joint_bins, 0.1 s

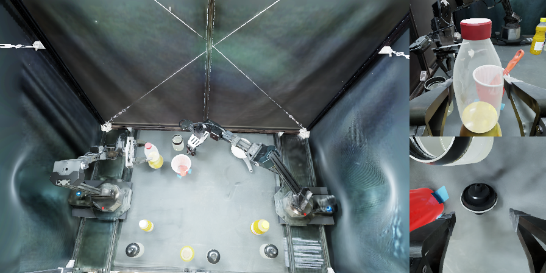R joints -36 49 -41 19 72 -3, 288 58 60, -15 31 -94, 79 -54 -30, 67. L joints 94 -5 65 89 -88 -31, 202 260 193, 9 -100 -2, -100 -9 1, 62. Camera -221 8 1250, 44 -1 -90, 3 -100 2

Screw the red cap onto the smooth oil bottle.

128 128 128 128 128 128 255 126 131 125 118 134 129 164
